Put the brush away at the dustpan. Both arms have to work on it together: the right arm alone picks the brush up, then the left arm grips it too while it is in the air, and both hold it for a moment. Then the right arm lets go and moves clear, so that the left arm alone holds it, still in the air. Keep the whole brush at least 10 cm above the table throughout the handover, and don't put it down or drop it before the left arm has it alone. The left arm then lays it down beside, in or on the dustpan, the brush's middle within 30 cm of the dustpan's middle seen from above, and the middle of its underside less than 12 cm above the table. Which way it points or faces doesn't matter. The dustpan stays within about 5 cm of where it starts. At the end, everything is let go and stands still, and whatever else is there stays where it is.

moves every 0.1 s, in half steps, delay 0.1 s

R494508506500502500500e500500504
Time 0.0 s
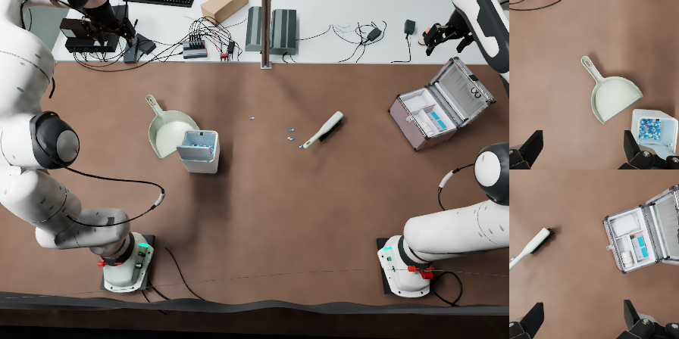C565 R643677428504600503600496505090e637635312 L383686453495600505600505497090e374639333

R482532524499508502500e498504520
R461568549497516505500e496508539
R442604571496522507500e493512561
R426630578494528506500e489518572
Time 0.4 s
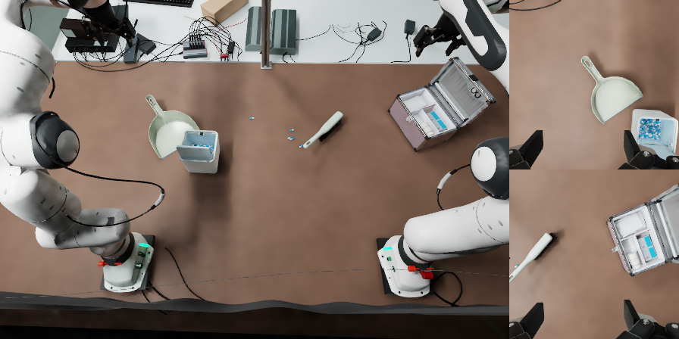C565 R637686435501600501600499497090e637636317 L383686453495600505600505497090e374639333

R414648576493534508500e487524576
R404664568492540509500e484530581
R403676558491542508500e482536581
R403682542489544508500e478542580
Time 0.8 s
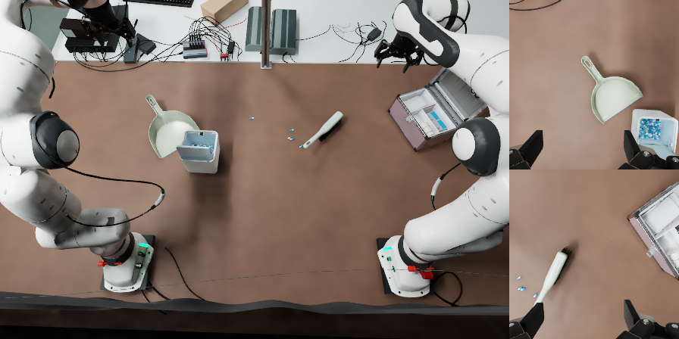C565 R619720449495600495595503470090e634642334 L383686453495600505600505497090e374639333

R402678527488544505500e477546574
R413666513489540503500e477546565
R424646501489536503500e480542555
R439620493492532502500e484536541
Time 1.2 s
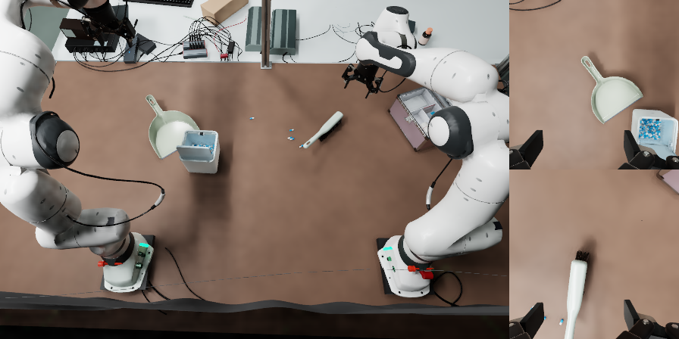C565 R599757453489599488581502442090e629651349 L383686453495600505600505497090e374639333

R457588492495526502500e488528530
R476548493497514501500e492514514
R492512498e497504505
R499496502
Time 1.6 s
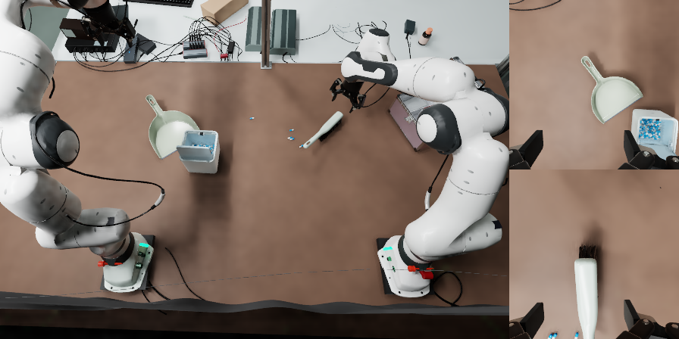C565 R591774452487598486572500431090e627657355 L383686453495600505600505497090e374639333

R502496501
hold
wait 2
R495522497
R492544493
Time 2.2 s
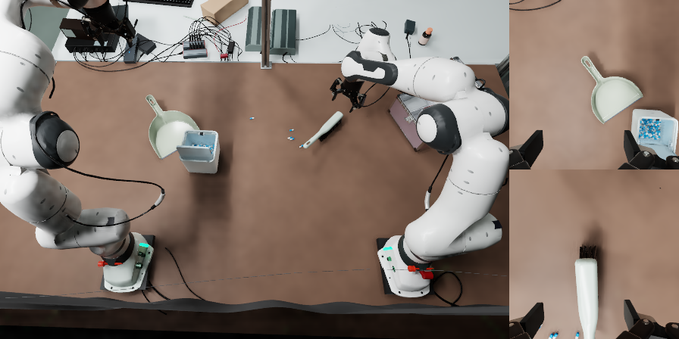C565 R591774452487598486572500430090e627657355 L383686453495600505600505497090e374639333

R489564496
R489558499
R494530499
R495522497
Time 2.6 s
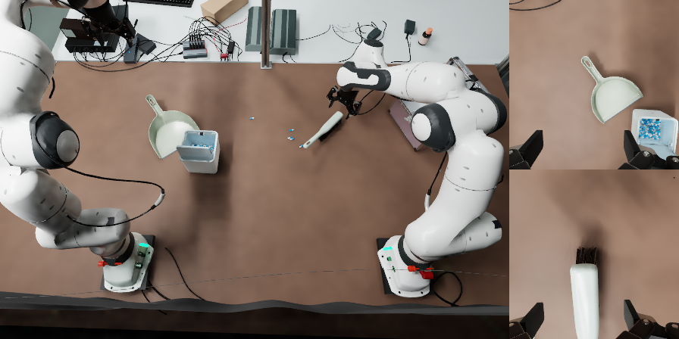C565 R590785450487598486572500430090e626660358 L383686453495600505600505497090e374639333

R495524497
R494530499
R495526502
R496516500
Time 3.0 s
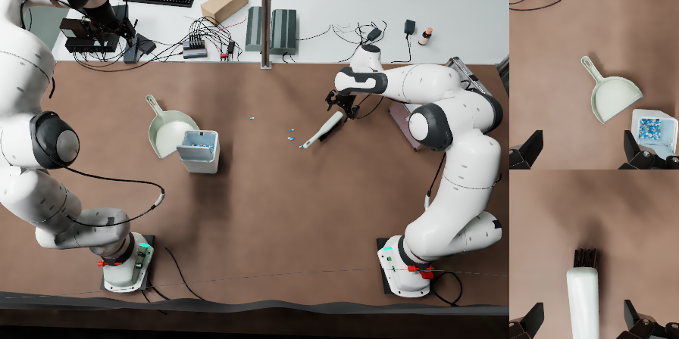C565 R589790450487598486572500430090e625662359 L383686453495600505600505497090e374639333

R496512500
R496514500
R496516500
R497510501
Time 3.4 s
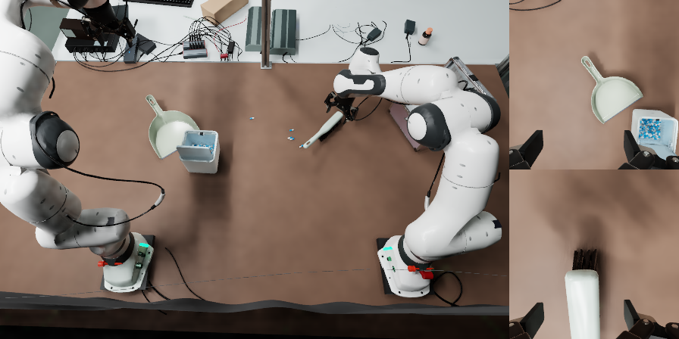C565 R589793449487598486572500430090e625663360 L383686453495600505600505497090e374639333

R497508501500500500460
R497508501500500500460
R497508501500500500460
R497504501500500500460
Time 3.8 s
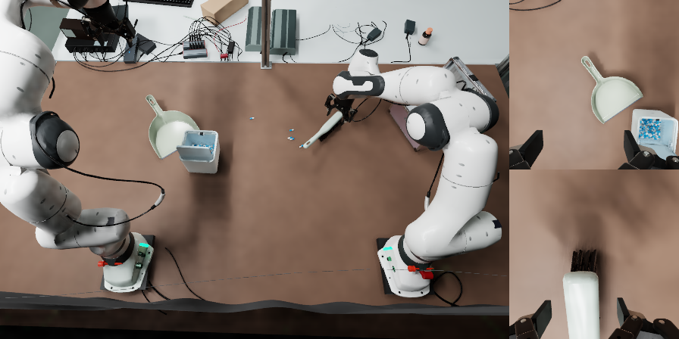C565 R588794449487598485572499430071e624664361 L383686453495600505600505497090e374639333

R497498501500500500460
R497498501500500500460
R499500502500500500460
R499500502500500500463
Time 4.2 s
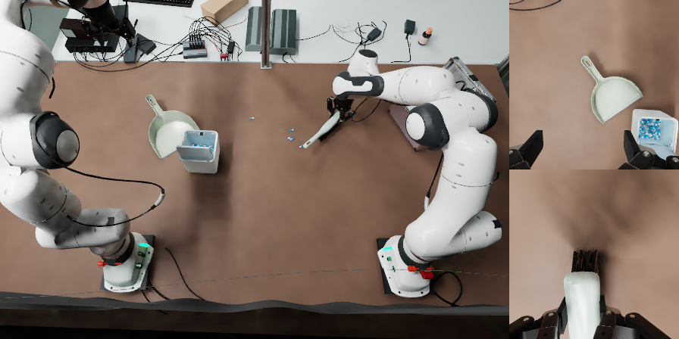C565 R588795449487598485572499430037e624664361 L383686453495600505600505497090e374639333

R499500502500500500463
R500484500500500500463 L515508497501508498500
R500470500 L531516497502516497500
R497452498 L551526492503522495500
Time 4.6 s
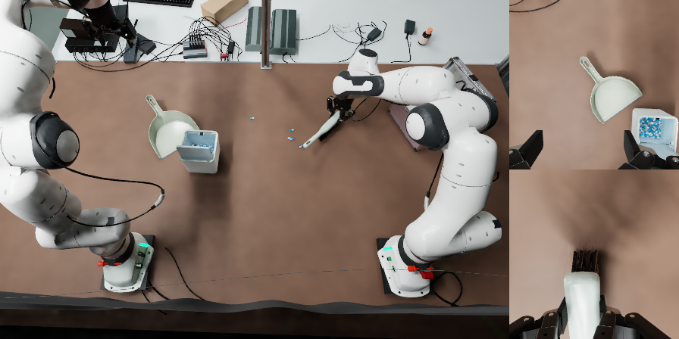C565 R588793449487598486572500430037e624663361 L385687453496600505600504492090e374639333

R495446497 L556528490505524496500
R484444496 L559530489505526496500
R477444496 L560530490505528496500
R469450494500502500490 L559530492504528493500
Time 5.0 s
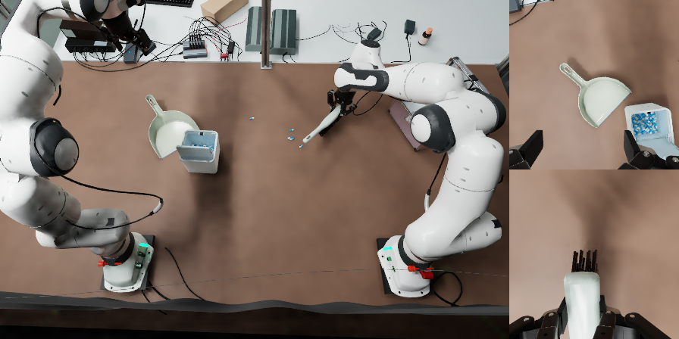C565 R586782449487598486572500430037e624659357 L397693452500600508597502474090e376637329

R467460493500506500490 L559530492504528493500
R469472494500514500490 L559530489504528493500
R468478496500520500490 L560530490503528495500
R462478495500520500490 L560530490505528496500
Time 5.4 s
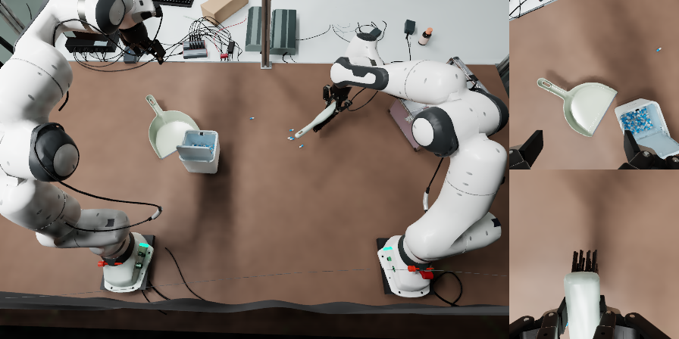C565 R578773448485598487565499424037e622656353 L412700450507599510587498452090e377637327

R454478492500520500490 L559530492506528494500
R445478492500520500490 L560530490504528493500
R444478494501520498490 L559528489504526493500
R444476494501518498490 L559528492503526495500
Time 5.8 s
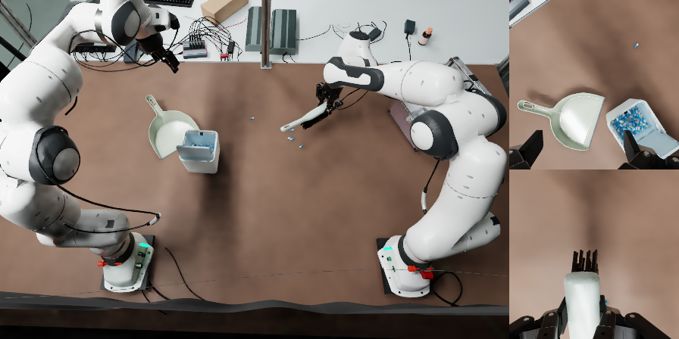C565 R568769447483598488554499416037e620655351 L423706448513599511577497436090e378637326

R444476494503518499490 L561532493503528495500
R447476493502520501490 L560532495504528493500
R447478493500520500490 L560530495504528493500
R447478493500518500490 L560528490504528493500
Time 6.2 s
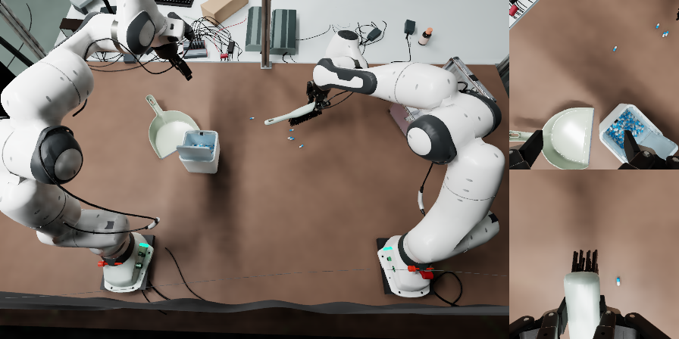C565 R556765445482598491541500409037e616654349 L435712447519598510562496422090e380637328

R443476495501518498490 L562530491503528495500
R444478494501518498490 L561530493504528493500
R446478495501518498490 L560530495504528493500
R446478495500520500490 L560530495504528493500
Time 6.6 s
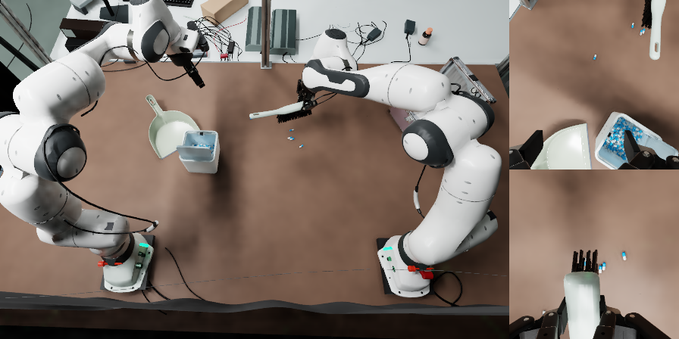C565 R544760443481598494529500404037e613654347 L448718445524597508544496410090e381639331

R446478497500520500490 L561530493503528495500
R445478496501518498490 L564528492503528495500
R445480496501518498490 L561528493503526495500
R469488498501510498490 L536516497502514497500
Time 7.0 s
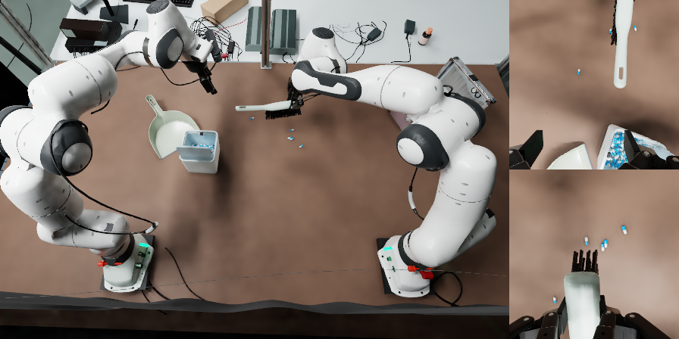C565 R531755442480598497514500401037e609655346 L461725443529596504524497403090e383640336

R475490500498508499490 L531514499502514497500
R477488501498512499490 L531512497505518496500
R463486497500512500490 L541518493502516497500
R477492496501506498490 L524512498501508498500
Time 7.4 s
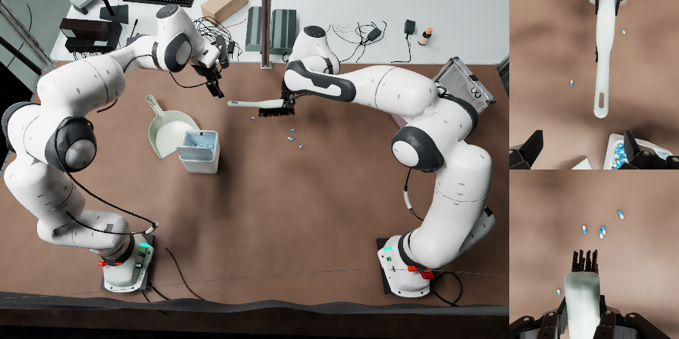C565 R525752441480598498506499400037e606657346 L468729442532595502512499401090e385642339

R492496502501504498490 L516504500501508498500
R493496505500506500490 L516504500501510498500
R486494501 L520510497499510497500
R487496499500504500490 L516508500501508498500
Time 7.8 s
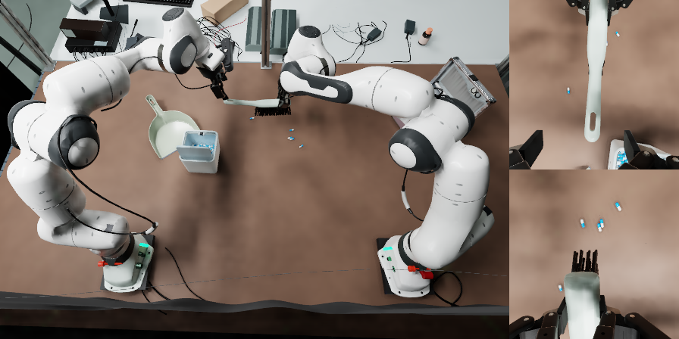C565 R521751441480598499502499400037e605657346 L472730441533594501505499400090e386643342

R491496500 L514504499
R493496501501502498490 L515504497501506498500
R491496500501504498490 L515508497501506498500
R492498502 L511506501501506498500
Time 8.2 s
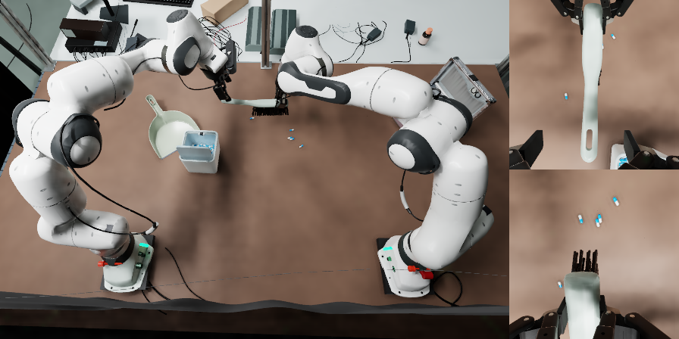C565 R519750440480598499500499400037e604658346 L475732441534594500501500400090e386644343

L507500499
L504498500
hold
hold
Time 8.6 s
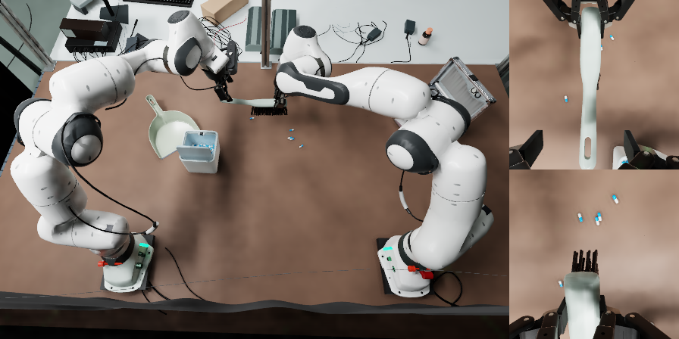C565 R518750440481598499499499400037e603658346 L476732441534594500499500400090e387645345

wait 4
L505520498
L512538495
L513534498
L509526500
L504520500
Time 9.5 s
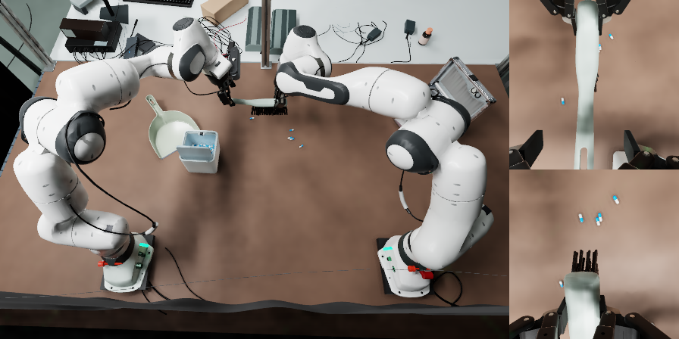C565 R518750440481598499499499400037e603658346 L478738440535594499499500400090e388646346

L507526499
L509524500
L506514501
L504512500
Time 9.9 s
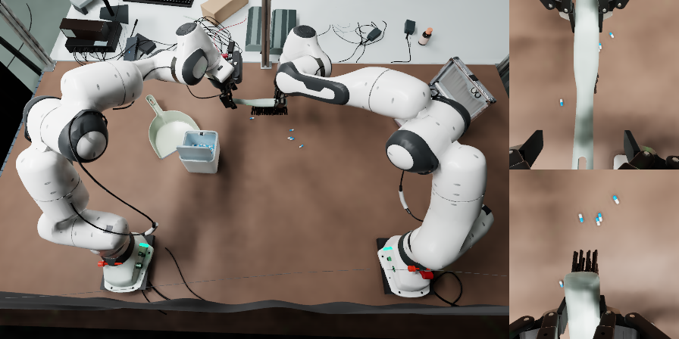C565 R518750440481598499499499400037e603658346 L480743440535594499499500400090e388647348

L504514500
L504516500
L503512502499500502460
L503510502499500502460
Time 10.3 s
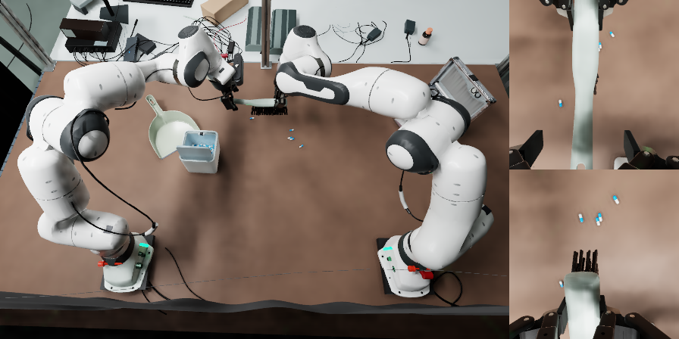C565 R518750440481598499499499400037e603658346 L480745440534594499499499400089e389648349

L502504501500500500460
L499502502502498501460
L497500501502498501460
L498500499502500501460
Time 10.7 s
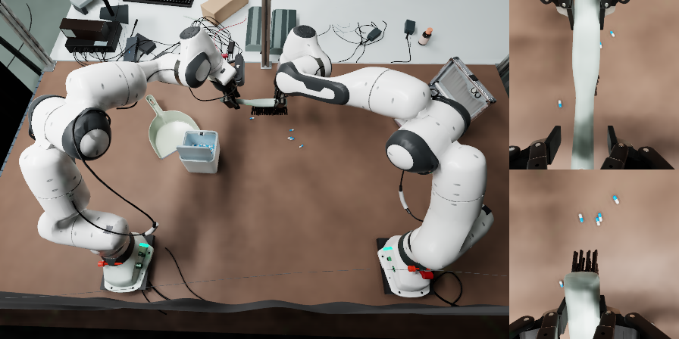C565 R518750440481598499499499400037e603658346 L481746440534594499499499400052e389649350

L498500499500500500460
L498498499500500500464
L498498499500500500475
L498500499500500500477
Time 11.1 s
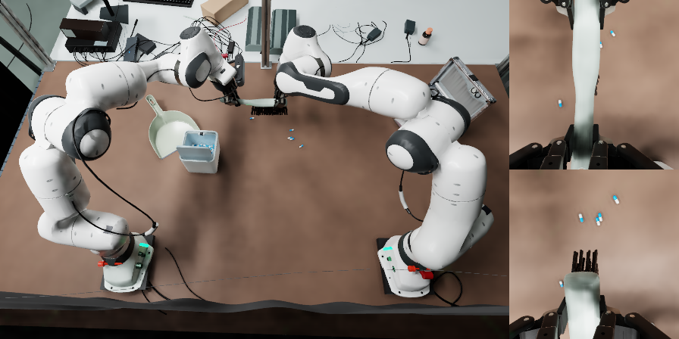C565 R518750440481598499499499400037e603658346 L481746440534594499499499400024e389649350

L498500499500500500477
L500500500500500500477
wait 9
R503498499500500500540
R503498499500500500540
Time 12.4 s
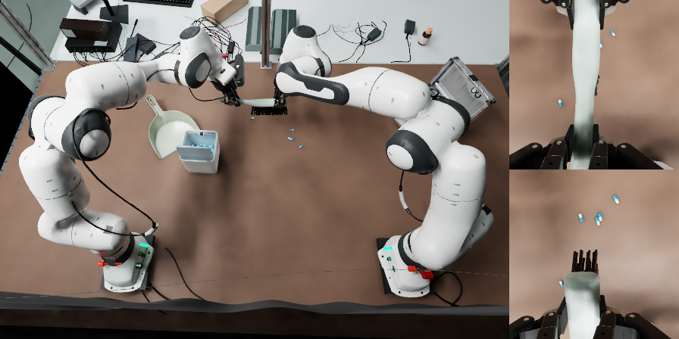C565 R518750440481598499499499400037e603658346 L481746440534594499499499400024e389648349

R503496499500500500540
R497494498500498500540
R497476496500500500535
R503462499500500500526
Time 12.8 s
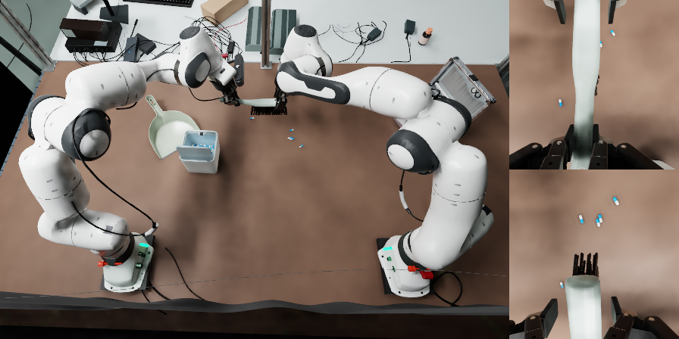C565 R519749441481598499499499400069e604657346 L481746440534594499499499400024e389648349

R513434498500500500516
R520422497500498500507
R529414498
R536414497
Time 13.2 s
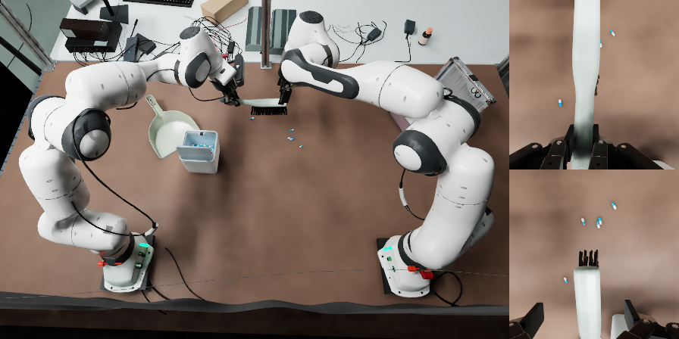C565 R523733441481598500499500400090e607653342 L481746440534594499499499400024e389648349

R545418498
R550420496
R546432496
R539440497
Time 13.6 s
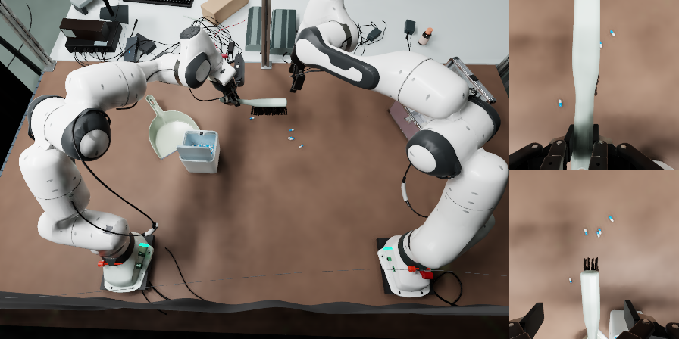C565 R533718441481598500499500400090e612649339 L481746440534594499499499400024e389648349

R515470497
R499492497
R491506500
R493502501
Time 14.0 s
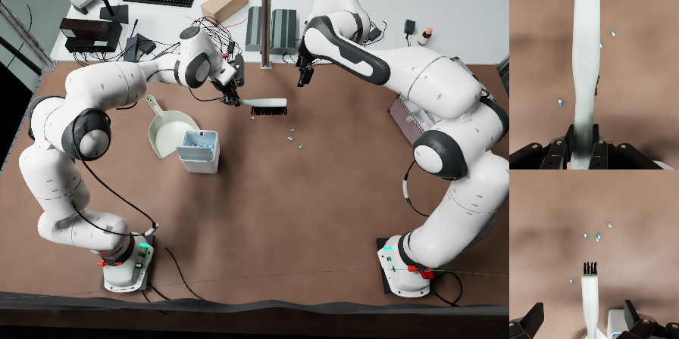C565 R537713440481598499499499400090e614647337 L481746440534594499499499400024e389648349

R498496499
R498496499
hold
hold
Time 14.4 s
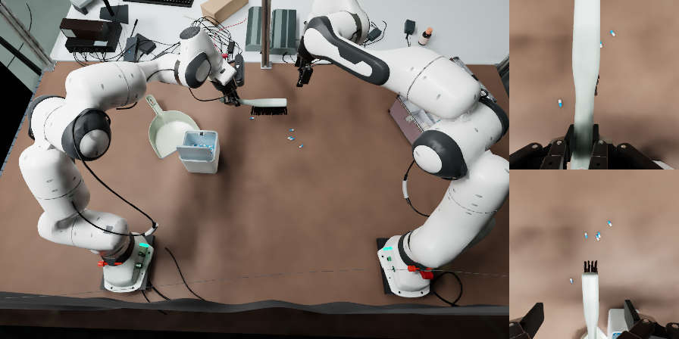C565 R536713440481598500499499400090e614648338 L481746440534594499499499400024e388649351

hold
L472514537499494497490e495510518
L393556628498480495490e480540560
L286612722498466495490e460578608
L341588656499480497490e471562580
L331594632500480500490e467570571
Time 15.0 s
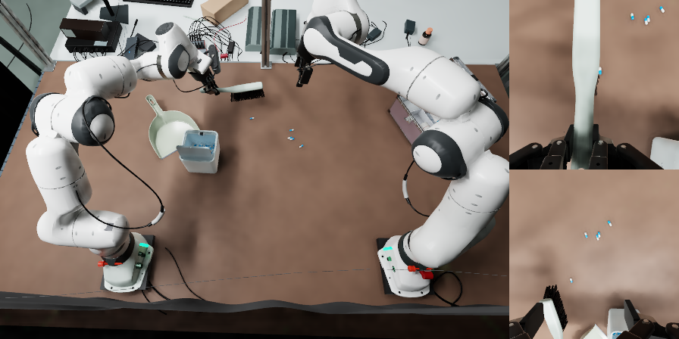C565 R536713440481598500499499400090e614648338 L451762469536593504516498401024e383657362

L316588615502474505490e469566556
L319584598502482505490e463558550
L397562545500494500490e472542533
L515494506e512500500
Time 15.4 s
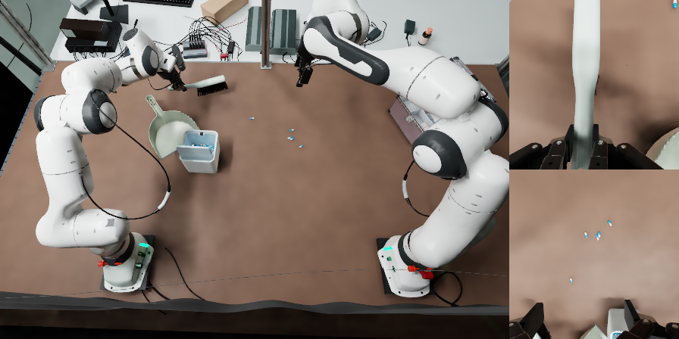C565 R536713440481598500499499400090e614648338 L416780489534594509529499404024e375671374

L496492503
L485506498
hold
L507496499
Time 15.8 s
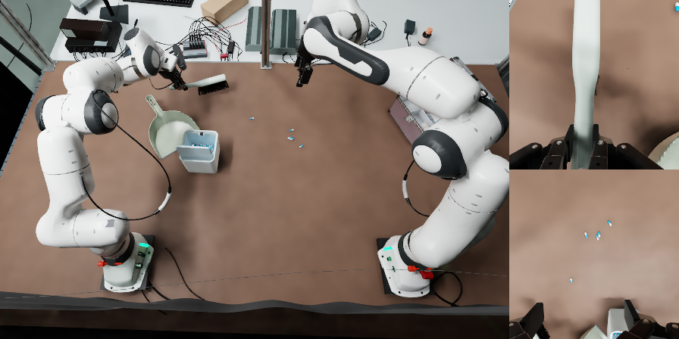C565 R536713440481598500499499400090e614648338 L416780490533594510530500405024e376671374

hold
hold
hold
hold
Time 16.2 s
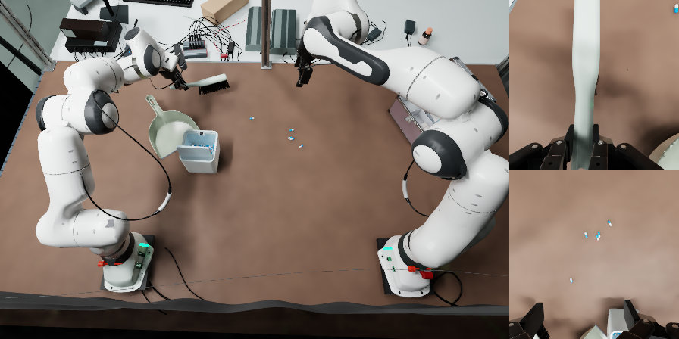C565 R536713440481598500499499400090e614648338 L417779490533594510530500405024e376671375

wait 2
L500518500
L500532500
L501532503
L501524503
L501516503
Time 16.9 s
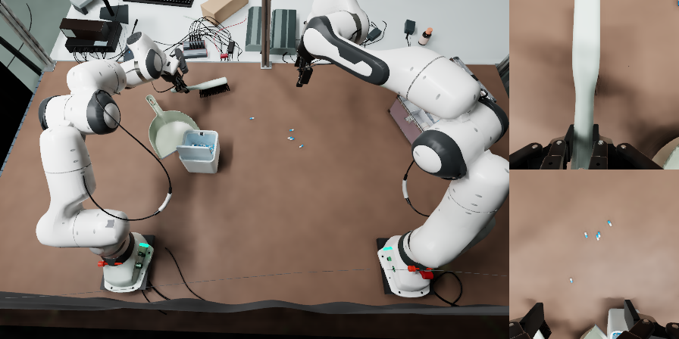C565 R536713440481598500499499400090e614648338 L417784490533594510530500405024e376673376

L501518503
L501520503
L501514503
L501512503
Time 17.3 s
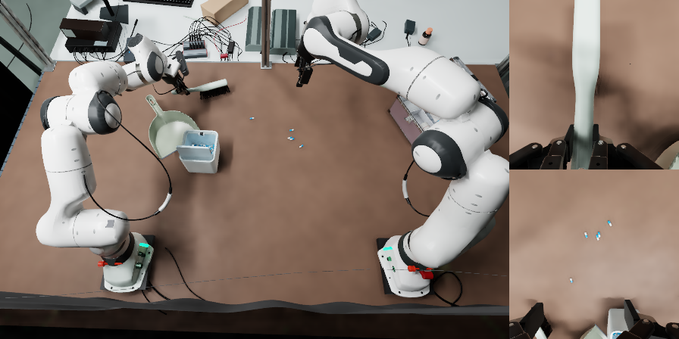C565 R536713440481598500499499400090e614648338 L417788490533594510530500404024e376675377

L501514503
L501514503
L503512504
L503506504
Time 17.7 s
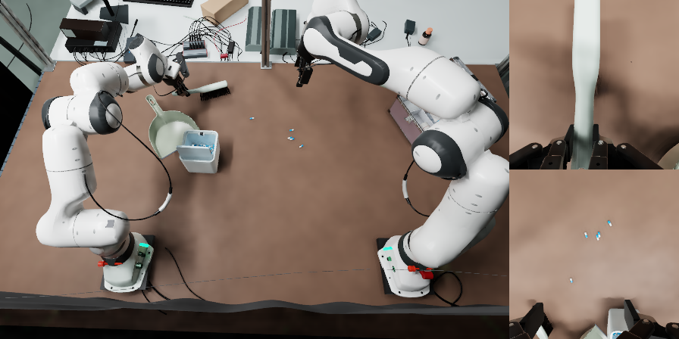C565 R536713440481598500499499400090e614648338 L417790489533594510530500405024e376675377

L503502504
L501500503
hold
hold
L499502502500498500540
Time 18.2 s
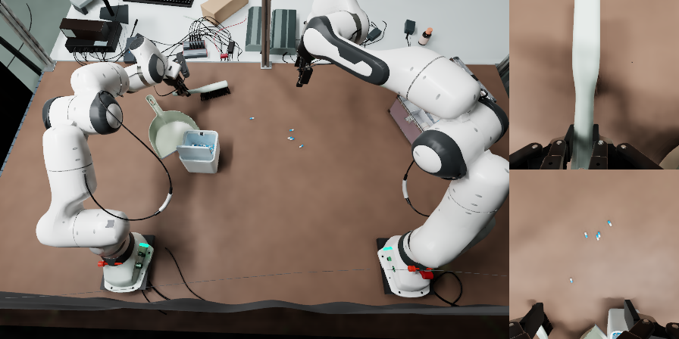C565 R536713440481598500499499400090e614648338 L417790490533594510530500405024e376676377

L499500502500500500540
L499496502500500500540
L498496499499500502540
L491480495499500502540
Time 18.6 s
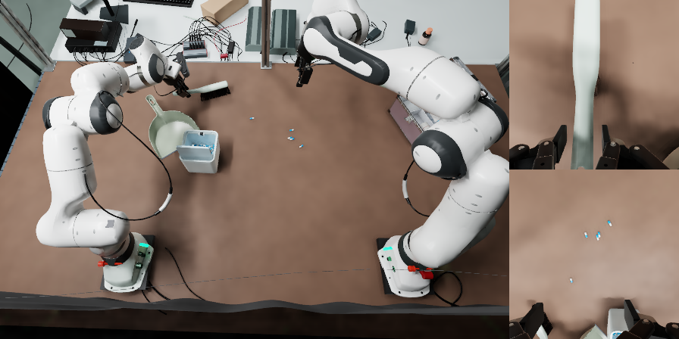C565 R536713440481598500499499400090e614648338 L417790490533594510530500405048e376675377

L485466494499500502537
L472438489500500500528
L465424485498500499518
L458416481498500499509
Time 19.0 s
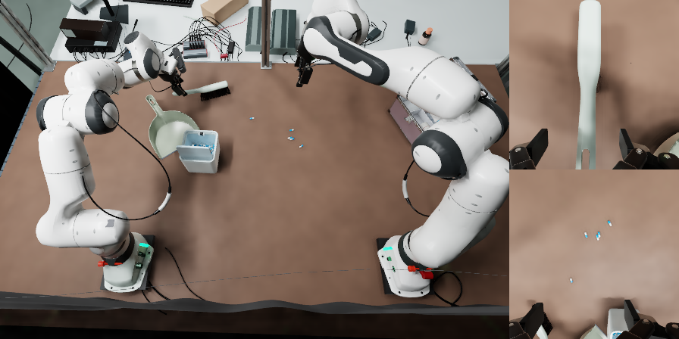C565 R536713440481598500499499400090e614648338 L412779489533594511530500405091e374669373

L454416479
L448424478
L443426475
L448436478
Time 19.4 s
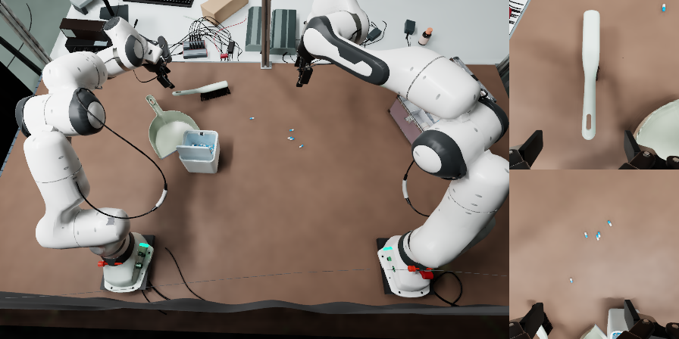C565 R536713440481598500499499400090e614648338 L402762486533594510530500405091e371660366

L456444480
L479474488
L494494494
L504506497
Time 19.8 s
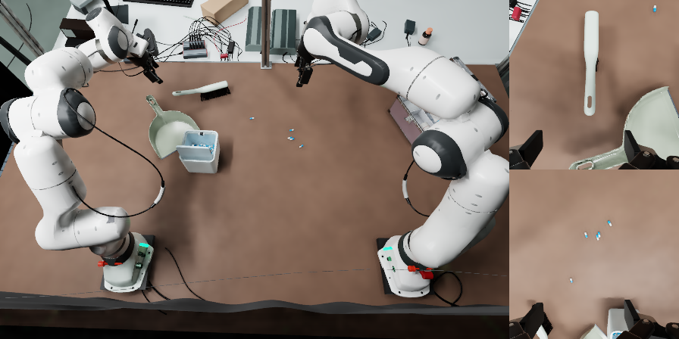C565 R536713440481598500499499400090e614648338 L396754484533594510530500405091e369656362

hold
hold
hold
hold
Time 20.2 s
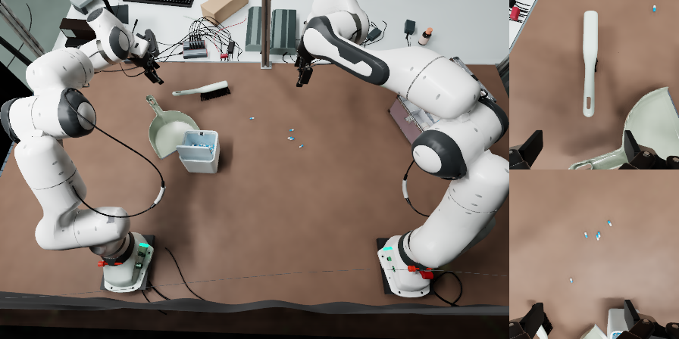C565 R536713440481598500499499400090e614648338 L396755484533594510530500405091e369656362

hold
hold
hold
hold
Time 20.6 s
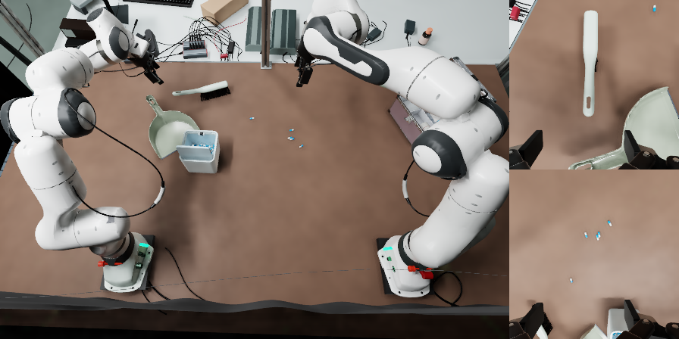C565 R536713440481598500499499400090e614648338 L396754483533594510530500405091e369656362

hold
hold
hold
hold
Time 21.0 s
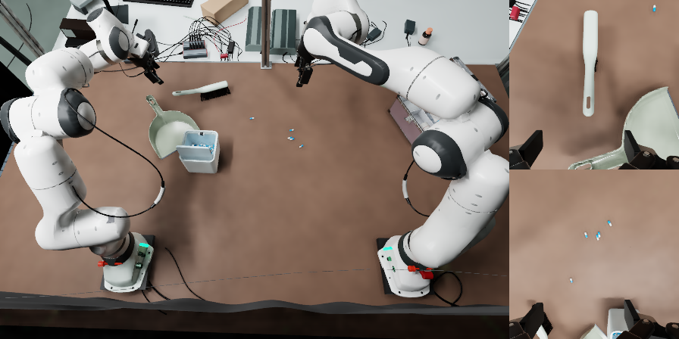C565 R536713440481598500499499400090e614648338 L396754483533594510530500405091e369656362

hold
hold
hold
hold
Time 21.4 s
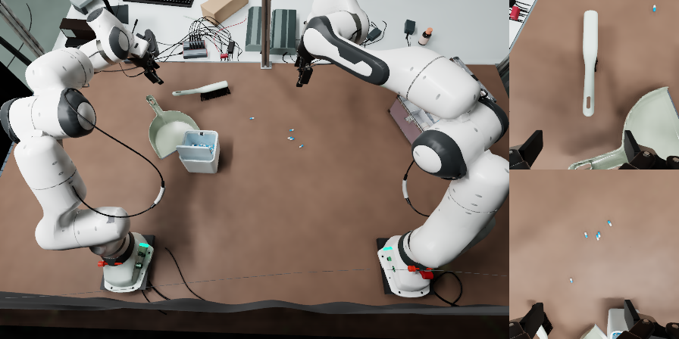C565 R536713440481598500499499400090e614648338 L396754483533594510530500405091e369656362

done
